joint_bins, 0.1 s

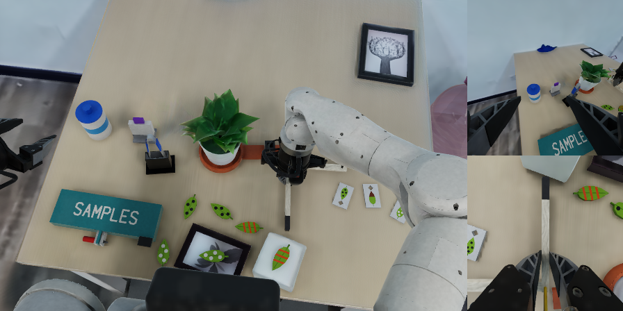R joints -5 -63 -21 -73 -9 -46 64, 428 -111 36, -18 -1 -98, -6 100 0, 11. L joints 129 -42 -152 -120 -39 53 -48, 356 415 285, 77 -29 -57, -34 -94 1, 80. Camera 20 -25 988, 43 6 -90, 13 -99 0

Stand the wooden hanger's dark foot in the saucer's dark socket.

128 128 128 128 128 128 128 0 128 128 128 128 128 128 128 255
